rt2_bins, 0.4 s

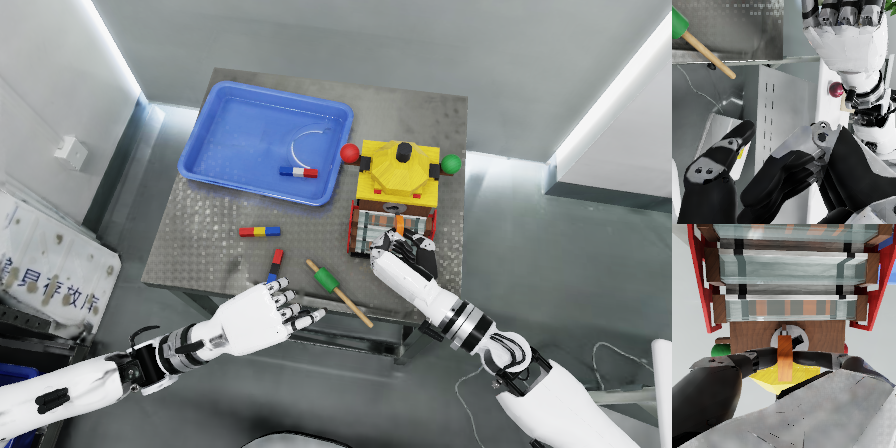R 516 -88 140, 96 19 -22, -19 98 0, 10, tips -5 122 207, -5 149 201, -15 117 145, -33 120 143, -51 125 142. L 349 16 162, 11 -84 -53, 5 -53 84, 42, tips 86 94 178, 88 165 183, 74 120 126, 90 120 117, 107 125 111. Camera 220 -48 799, 40 9 -91, 21 -98 0

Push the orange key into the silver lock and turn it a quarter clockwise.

0 128 129 127 128 128 128 255 128 128 128 128 128 128 128 128 128 128 128 128 128 128 128 128 128 128 128 128 128 140 128 127 128 128 128 128 128 128 128 128 128 128 128 128 128
